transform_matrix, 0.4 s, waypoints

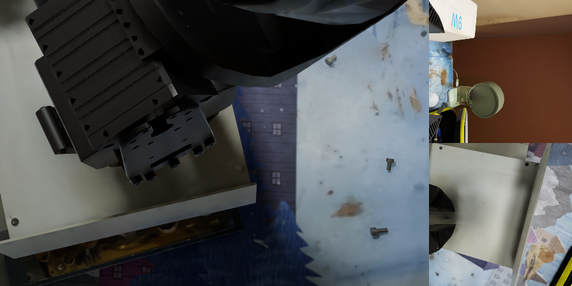R 300 32 102, 1 0 -100, 39 -92 1, 16. L 471 223 213, 95 -16 -28, -17 -99 0, 94. Camera 152 -18 854, 18 3 -98, -8 -100 -4
right matrix: 0.922 0.388 0.008 0.300 0.388 -0.922 -0.003 0.032 0.006 0.006 -1.000 0.102; gripper: 0.016
left matrix: 0.274 -0.167 0.947 0.471 -0.042 -0.986 -0.162 0.223 0.961 0.005 -0.277 0.213; gripper: 0.094

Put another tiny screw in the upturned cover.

right matrix: 0.922 0.387 0.006 0.300 0.387 -0.922 -0.001 0.031 0.005 0.004 -1.000 0.109; gripper: 0.018
